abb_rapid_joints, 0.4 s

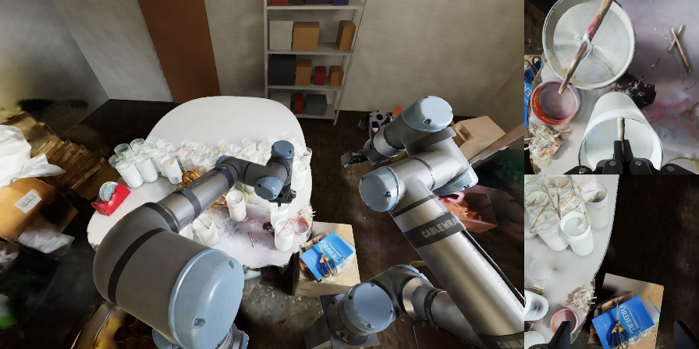R joints -71 -54 -112 -78 82 15, 376 -329 419, 45 1 -89, 2 -100 0, 88. L joints -117 -97 -106 -65 90 164, 404 -74 178, 2 0 -100, 19 98 0, 4. Camera -109 21 925, 68 -3 -73, -7 -100 -2
T_ROB_R: MoveAbsJ [-71.5,-54.3,-112.1,-77.9,82.0,15.3], vmax, fine, tool0;
T_ROB_R: g_MoveTo 87.6;
T_ROB_L: MoveAbsJ [-116.7,-97.4,-106.3,-65.2,90.4,164.2], vmax, fine, tool0;
T_ROB_L: g_MoveTo 4.0;

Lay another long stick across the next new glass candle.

T_ROB_L: MoveAbsJ [-116.7,-97.5,-106.8,-64.8,90.4,164.2], vmax, fine, tool0;
T_ROB_L: g_MoveTo 0.4;
